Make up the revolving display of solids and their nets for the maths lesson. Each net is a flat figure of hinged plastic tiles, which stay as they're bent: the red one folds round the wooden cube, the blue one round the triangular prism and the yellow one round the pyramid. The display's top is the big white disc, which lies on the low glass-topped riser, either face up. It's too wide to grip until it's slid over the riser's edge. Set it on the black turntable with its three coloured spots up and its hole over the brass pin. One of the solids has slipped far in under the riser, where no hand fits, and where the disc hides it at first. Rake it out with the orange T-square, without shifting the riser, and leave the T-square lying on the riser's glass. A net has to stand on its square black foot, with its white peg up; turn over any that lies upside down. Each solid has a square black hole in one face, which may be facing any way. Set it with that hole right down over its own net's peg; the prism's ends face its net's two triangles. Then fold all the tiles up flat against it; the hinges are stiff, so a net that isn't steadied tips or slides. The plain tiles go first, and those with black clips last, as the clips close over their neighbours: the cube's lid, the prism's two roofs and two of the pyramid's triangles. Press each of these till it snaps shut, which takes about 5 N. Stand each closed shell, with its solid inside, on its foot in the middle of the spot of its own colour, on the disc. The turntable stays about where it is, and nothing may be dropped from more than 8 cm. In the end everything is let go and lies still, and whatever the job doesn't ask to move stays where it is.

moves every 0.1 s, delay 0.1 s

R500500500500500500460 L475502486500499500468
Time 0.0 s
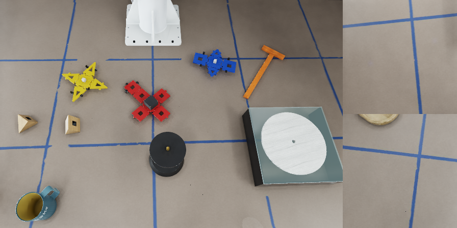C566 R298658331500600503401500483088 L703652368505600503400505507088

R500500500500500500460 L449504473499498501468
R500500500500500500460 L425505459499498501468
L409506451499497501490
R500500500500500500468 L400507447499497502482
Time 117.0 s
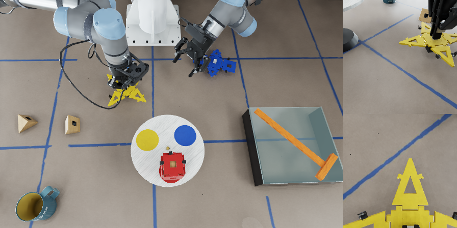C566 R467689360500600500439500420012 L518687379448571452432500573088

R579509482500516500490
R562519487500512500490
R541521492500508500490
R525520496500504500490
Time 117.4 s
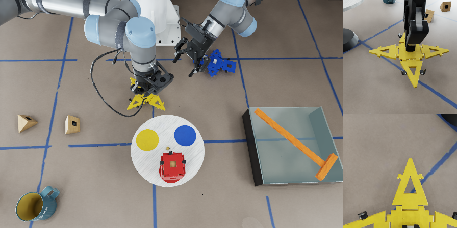C566 R487691355499600500429500430012 L518687379448571452432500573088

R514517498
R508514500
R504510501
R503506501
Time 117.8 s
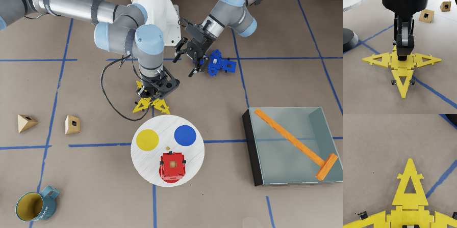C566 R491696354499600500427499432012 L518687379448571452432500573088

R502504501
R502502501
R502501501
R502501501
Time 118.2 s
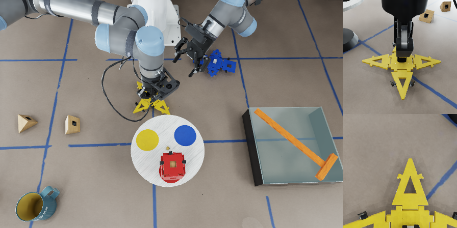C566 R491697354499600500427500432012 L518687379448571452432500573088

R502501501
R502500501
hold
hold
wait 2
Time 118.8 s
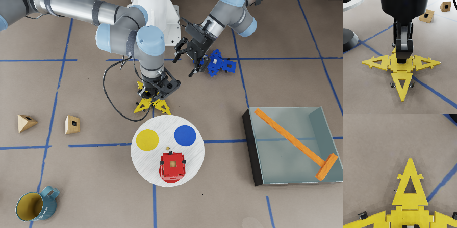C566 R492697355499600500427500432012 L518687379448571452432500573088

hold
R499500500500500500538
R499500500500500500538
R497482499500500500538
R495463499500500500538
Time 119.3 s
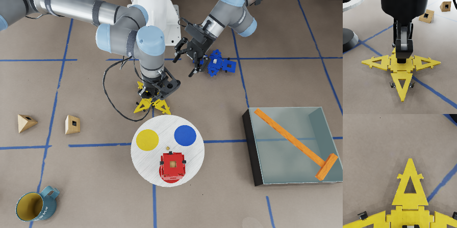C566 R492697355499600500427500432018 L518687379448571452432500573088

R472452493503509498526
R449446487505517497510
R424454482508525496500
R407463478510529496500
